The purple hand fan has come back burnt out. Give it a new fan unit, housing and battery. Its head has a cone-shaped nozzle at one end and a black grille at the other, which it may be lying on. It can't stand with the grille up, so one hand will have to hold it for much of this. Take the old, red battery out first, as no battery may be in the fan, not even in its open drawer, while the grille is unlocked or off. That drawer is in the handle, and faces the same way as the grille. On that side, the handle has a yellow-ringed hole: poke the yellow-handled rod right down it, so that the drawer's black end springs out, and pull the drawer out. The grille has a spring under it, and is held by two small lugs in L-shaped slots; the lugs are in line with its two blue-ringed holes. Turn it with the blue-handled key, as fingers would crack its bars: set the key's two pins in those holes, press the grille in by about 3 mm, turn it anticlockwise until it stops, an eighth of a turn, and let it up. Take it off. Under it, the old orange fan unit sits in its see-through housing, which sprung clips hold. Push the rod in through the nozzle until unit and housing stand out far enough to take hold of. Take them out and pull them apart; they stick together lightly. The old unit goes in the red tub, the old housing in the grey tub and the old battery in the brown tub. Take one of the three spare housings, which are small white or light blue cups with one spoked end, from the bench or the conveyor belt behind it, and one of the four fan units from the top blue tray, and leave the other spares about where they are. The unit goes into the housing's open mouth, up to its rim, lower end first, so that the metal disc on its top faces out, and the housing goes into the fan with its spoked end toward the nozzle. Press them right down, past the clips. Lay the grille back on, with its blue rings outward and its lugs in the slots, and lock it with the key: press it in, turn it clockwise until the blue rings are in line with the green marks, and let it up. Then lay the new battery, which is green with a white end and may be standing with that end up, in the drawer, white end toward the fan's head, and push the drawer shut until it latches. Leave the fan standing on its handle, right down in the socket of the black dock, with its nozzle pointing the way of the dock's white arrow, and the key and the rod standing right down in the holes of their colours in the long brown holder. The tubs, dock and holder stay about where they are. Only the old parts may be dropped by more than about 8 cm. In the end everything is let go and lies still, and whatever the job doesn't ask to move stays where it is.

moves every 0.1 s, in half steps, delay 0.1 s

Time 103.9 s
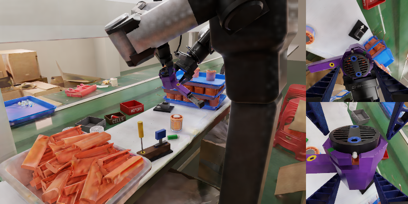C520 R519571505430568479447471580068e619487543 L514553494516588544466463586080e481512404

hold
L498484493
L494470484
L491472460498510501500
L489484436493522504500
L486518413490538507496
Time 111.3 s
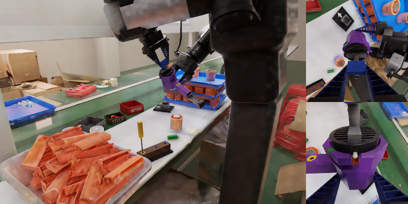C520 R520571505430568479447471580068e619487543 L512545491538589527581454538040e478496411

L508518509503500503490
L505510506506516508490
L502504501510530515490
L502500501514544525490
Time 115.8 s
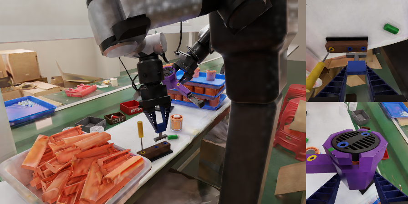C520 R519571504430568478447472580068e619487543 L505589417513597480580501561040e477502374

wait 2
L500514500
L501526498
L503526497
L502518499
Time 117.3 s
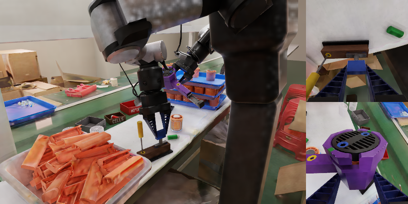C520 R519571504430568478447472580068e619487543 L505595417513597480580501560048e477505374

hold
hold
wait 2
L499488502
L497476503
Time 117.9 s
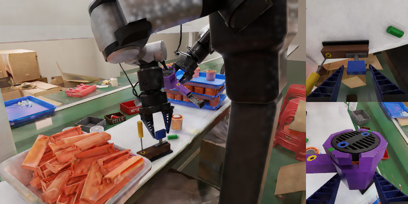C520 R519571504430568478447472580068e619487543 L505595417514597480580501560060e477504374

L494454513502496501500
L492440519501490502500
L489450536503468503500
L490468547505450504500
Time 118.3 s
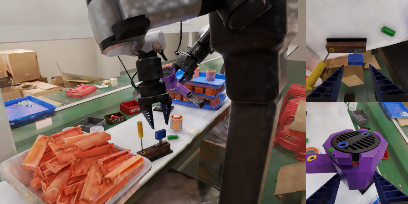C520 R519571504430568478447472580068e619487543 L504586420514597482576501565060e476501375

L489488559507432506500
L493500567508420507500
L513522562506418500500
L530538555504422495500e518554497
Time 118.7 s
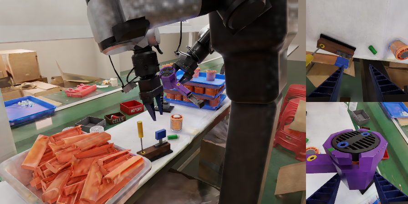C520 R519571504430568478447472580068e619487543 L503584432517598495535499594060e477502375

L550558542499428489488e525570499
L565568535498432487488
L553554519497452489491
L536536511496470491500
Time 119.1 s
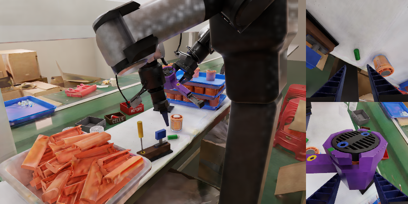C520 R519571504430568478447472580068e619487543 L513595440523597505485499599049e481513374

L513516506499486496500
L506506502
hold
hold
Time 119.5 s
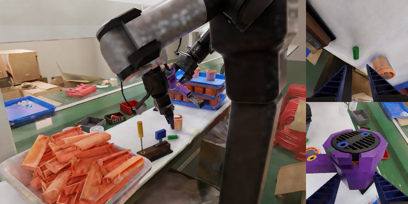C520 R519571504430568478447472580068e619487543 L516598442526596506476500597048e483516374

hold
L502512499
L506524500
L512540501
L516548503
L515542500
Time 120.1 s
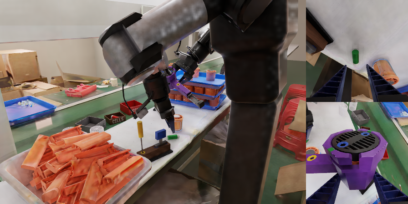C520 R519571504430568478447472580068e619487543 L517604442525596507476500597048e484519375

L510530501
L506522502
L506518500
L504512499498500499460
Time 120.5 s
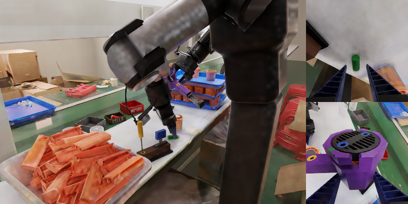C520 R519571504430568478447472580068e619487543 L519611442526596506476500597048e486522376

L504506501500500500460
L502502501500500500466
L502500501500500500484
L502500501500500500484
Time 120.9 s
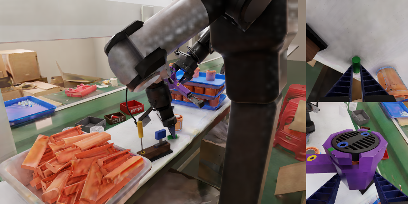C520 R519571504430568478447472580068e619487543 L519611442525597506476500597018e486523376

L502500501500500500484
R496498507501504504490 L502488501
R489496516502506507490 L502474501
R475492534502514513490 L495448509502494499490
R462488551503520520490 L489430516504488495490
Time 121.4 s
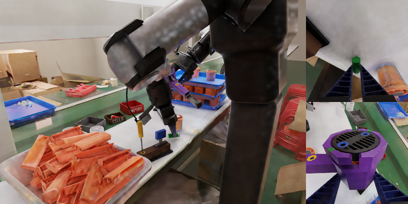C520 R518570507427566482452468582068e621490542 L519608442526596506476500597018e486522376

R455486568505528526490 L475426543512470489490
R448482579506532531490 L465428565517452484490
R444480584506534531490 L455432576523440480490
R443480588506534531490 L453436582524436476490e515508463
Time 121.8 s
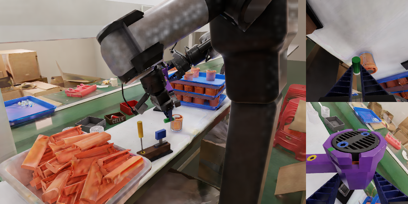C520 R508567521414550500475458587068e625502539 L514594452531592522452495587018e484517371

R451482575504528528490 L449438583524434476490e522518469
R461486568503526524490 L450436587524434476490
R474490547502518515490e498560464 L452436586524436476490
R483494528502512509490e498542472 L452434586526436476490
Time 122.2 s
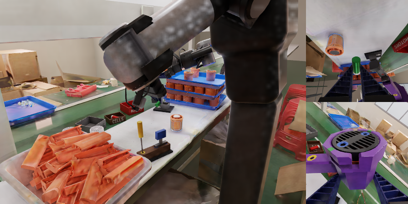C520 R498563536408533518500452588068e625517532 L504581469529581552416495554018e487520366

R492496514501506504490 L455436585526436476490
R498498506 L457436583524438476490
L475470564517460484490
L491504545510482493490e532546526
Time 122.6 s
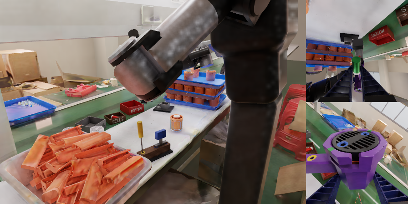C520 R497563538407531522505452588068e625521529 L495569487511565575401504511018e493527367

L496516520502492494490e522528517
L496506505
L494498498
hold
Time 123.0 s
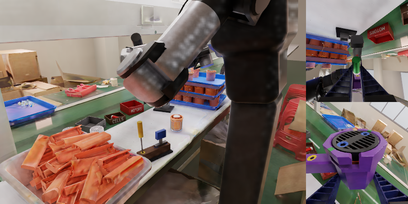C520 R497563538407531522505452588068e625521529 L495571490510565576401507508018e496531370

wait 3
L498512506
L499526510502502501490
L503526511
L502522509502500499490
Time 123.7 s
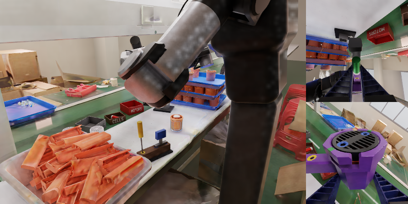C520 R497563538407531522505452588068e625521529 L494574491510564576401506508018e496532370

L504516509
L504516507
L503510505
L502510501
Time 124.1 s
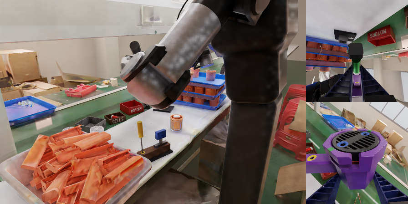C520 R497563538407531522505452588068e625521529 L494577492511563577401507508018e497534371

L501508502
L503510505
L503506505
L501504502
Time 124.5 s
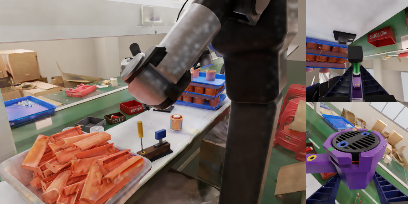C520 R497563538407531522505452588068e625521529 L495578493511563577401507508018e498534372

hold
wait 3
L502500501500500500515
L502500501500500500515
L502500501500500500513
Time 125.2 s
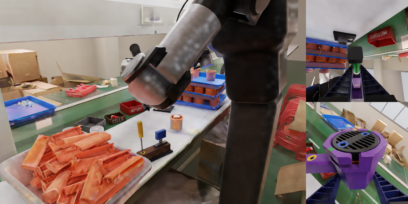C520 R497563538407531522505452588068e625521529 L495579493510563577401507508024e498534372

hold
hold
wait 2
L500488494
L498474487
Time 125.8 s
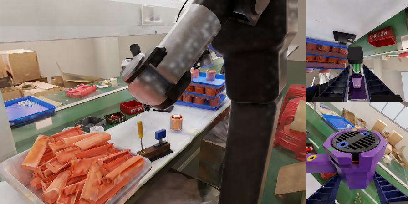C520 R497563538407531522505452588068e625521529 L495578493511563577401507508031e498534371

L491468466498500501500
L492466450494500500500
L494504434487500500480
L497538426483502501480
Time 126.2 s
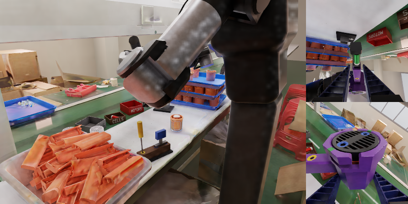C520 R497563538407531522505452588068e625521529 L494574485510566574401507508028e496531366

L502560451483502501485
L502560486489500501495e519522508
L504546509e521530521
L502532515
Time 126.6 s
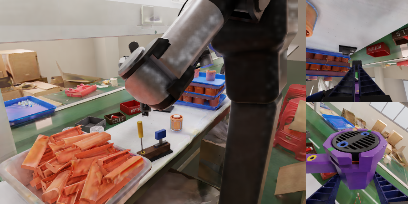C520 R497563538407531522505452588068e625521529 L494584478511573568401507508009e498531363

L499514512
L499506504
hold
hold
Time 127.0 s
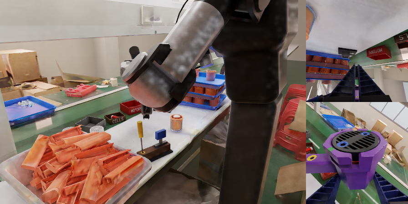C520 R497563538407531522505452588068e625521529 L495587480511573568401508507008e499533366

hold
L498492514499502502500
L498486527
L500476542
L501474546500500500500
L503468555
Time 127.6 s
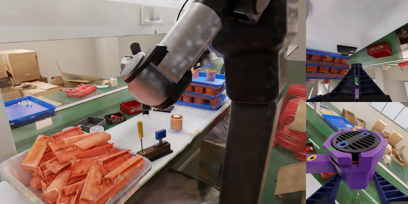C520 R497563538407531522505452588068e625521529 L495584485511573567401506509008e497533371

L502468557
L501472546
L500478535
L498486527e504506528
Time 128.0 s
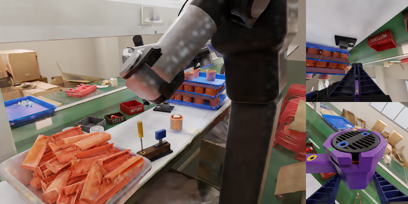C520 R497563538407531522505452587068e625521529 L495578495511573567401506509008e495534380

L501484525e505506524
R499502496 L499486516
R499502496 L499488510
R499502496 L500490508
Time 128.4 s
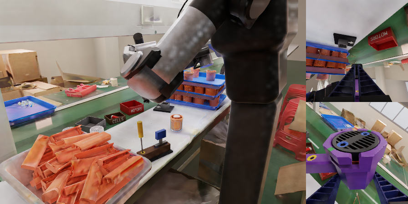C520 R497562539407530523505451587068e625521529 L495578498510574566401506509008e496534384

R499502496 L500490508
R501502496 L500490506
R501502496 L500490506
R501502496 L500492506
L500492506
L501494504
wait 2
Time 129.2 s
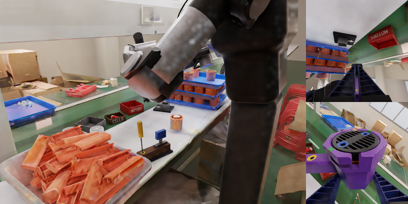C520 R497562538407530522505452587068e625521529 L495577498510573567401506509008e496534384

hold
L500506487
L497512474
L500518456504506509500
R499498504 L502524442508512517500
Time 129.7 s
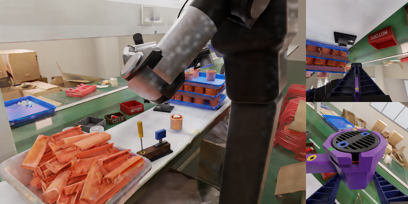C520 R497563537407531521504452588068e625521529 L495576495510571570401504510008e497534379

R498494508 L512512445515524534500
R498494508 L521494456521536550500
R501492496506494500490 L529480465527542558500
R504490485511488499490 L529480465527542558500e509476432
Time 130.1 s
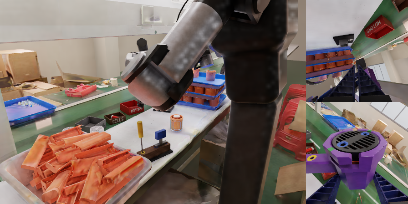C520 R497563537407531521504452587068e625521529 L497574489505561579407474526008e498532366

R510484453523470498490 L529482465527542558500e499466439
R514480429534456497490 L528480467529542556500
R521476414535448495490 L527482464529540558500
R524470409535444495490 L528482467528540560500
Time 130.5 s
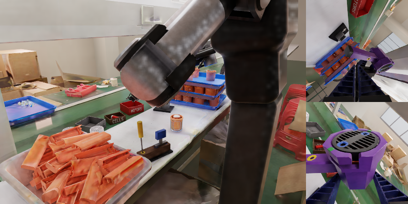C520 R499559527405530504483437575068e628514532 L502565484508542590439430538008e495523356

R526460410530442498490 L534480468528540560500
R528456412523442498490 L530484467530538563500
R530450417515442500490 L532484468532536563511
R532446420508444500490 L534484468532534563511
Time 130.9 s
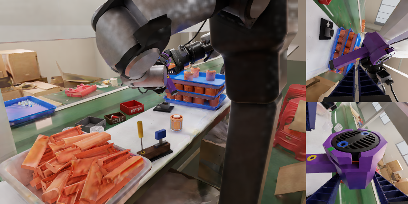C520 R505551508410533470456424549068e628498539 L510557480520523595486404526010e485508356

R534446427504444499490 L536482471533532564519
R533444430502444499490 L535482473535530564514
R528450439504450499490 L535480473537530565520
R524454445504456499490e466464509 L537480473537528565514
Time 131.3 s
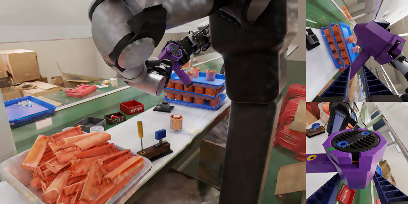C520 R512539491430534437441423525068e625487542 L519549475536508593534406495032e484505356

R517468463502470499490e473476507 L534482477535526560520
R510480480500482500490 L533482478534524554514
R504494493500494500490 L521490485524516538509
L509500490512508524500
